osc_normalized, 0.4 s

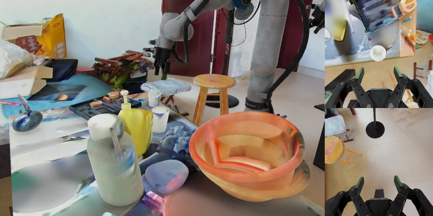R 349 -363 356, 48 0 -88, -3 -100 -1, 91. L 376 673 159, 2 17 -98, 100 4 3, 91. Camera -923 1180 564, 85 -35 -39, -37 -93 0

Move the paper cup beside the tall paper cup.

[0.000, 0.000, 0.000, 0.000, 0.000, 0.000, -1.00, 0.006, 0.053, -0.034, -0.013, 0.018, 0.075, -1.00]
